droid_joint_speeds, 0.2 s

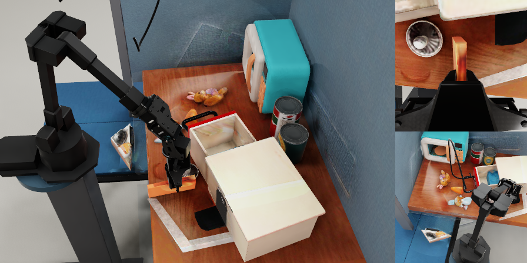R joints -22 10 33 1 47 -33, 254 -103 61, 1 0 -100, 18 -98 0, 10. Camera 267 -642 810, 5 67 -74, 100 -7 0

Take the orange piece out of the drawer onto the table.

[0.00, 0.07, 0.05, 0.02, -0.11, -0.01, 0.89]
